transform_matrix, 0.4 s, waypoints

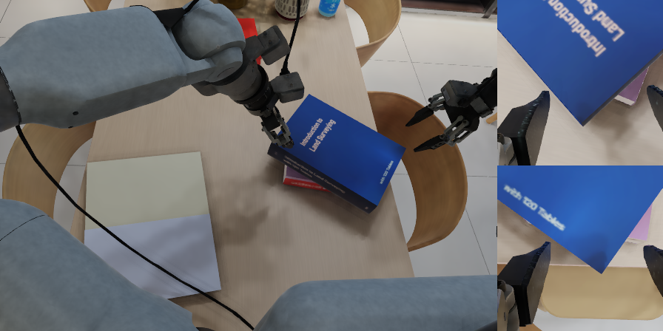R 440 -234 134, 1 50 -87, 100 -1 0, 64. L 447 42 132, 12 -50 -86, -97 -26 1, 63. Camera 11 199 718, 52 -12 -85, -6 -99 10
right matrix: 0.005 1.000 0.008 0.440 0.868 -0.008 0.496 -0.234 0.496 0.005 -0.868 0.134; gripper: 0.064
left matrix: 0.227 -0.966 0.122 0.447 -0.830 -0.257 -0.496 0.042 0.510 0.011 -0.860 0.132; gripper: 0.063

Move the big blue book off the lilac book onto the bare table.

right matrix: 0.006 1.000 0.005 0.440 0.870 -0.007 0.493 -0.236 0.493 0.001 -0.870 0.132; gripper: 0.063
left matrix: 0.237 -0.963 0.129 0.451 -0.833 -0.270 -0.483 0.049 0.500 0.007 -0.866 0.129
